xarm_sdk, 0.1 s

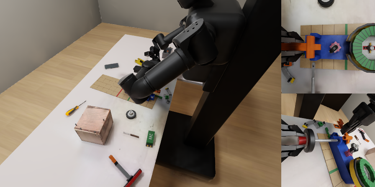R 230 -205 79, -28 74 -62, 86 -10 -50, 23. L 217 6 105, -2 0 -100, -11 -99 0, 20. Camera 57 743 851, 21 -65 -73, -95 -31 0
right.set_servo_cartesian([229.6, -205.0, 78.7, -140.7, -37.3, 57.2])
right.set_gripper_position(186)
left.set_servo_cartesian([216.5, 6.3, 105.5, 179.9, 0.9, -6.5])
left.set_gripper_position(159)

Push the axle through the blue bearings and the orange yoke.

right.set_servo_cartesian([229.4, -204.8, 78.9, -140.7, -37.3, 57.2])
right.set_gripper_position(0)
left.set_servo_cartesian([217.0, 6.6, 101.4, 180.1, 0.7, -6.6])
left.set_gripper_position(0)
